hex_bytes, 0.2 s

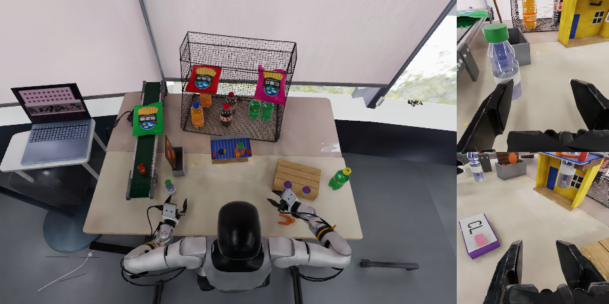R 200 1027 400, -73 38 56, 59 -6 81, 36. L -197 1057 394, 17 18 97, 98 3 -18, 62. Camera 1126, 2 86 51, 100 -2 0

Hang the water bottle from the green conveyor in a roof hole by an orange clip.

7357B56C48C47577B190277D71380F8D88777A83A2
